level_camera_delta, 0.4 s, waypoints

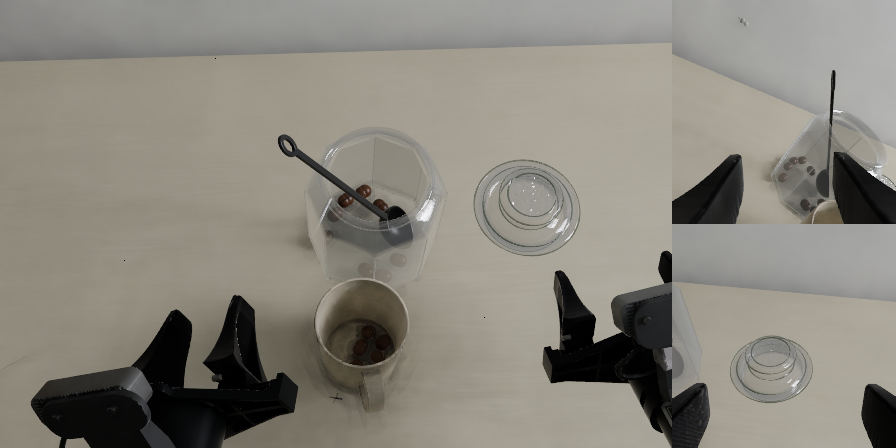R 222 722 274, -17 42 89, 98 0 19, 82. L -96 675 221, 13 26 96, 87 -49 2, 49. Camera 861, 0 91 41, 100 0 0

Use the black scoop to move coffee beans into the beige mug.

done
